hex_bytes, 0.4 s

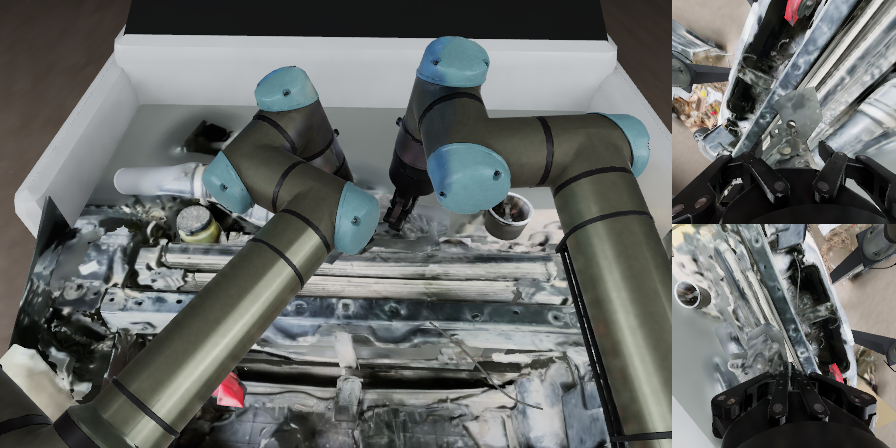R 101 570 500, -10 99 10, -45 4 -89, 5. L 32 622 533, 32 95 5, -53 14 84, 87. Camera 953, 0 75 66, 100 0 0

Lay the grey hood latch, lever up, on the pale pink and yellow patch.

8F06C580E83D7F2924FFEA2987F596800800800014
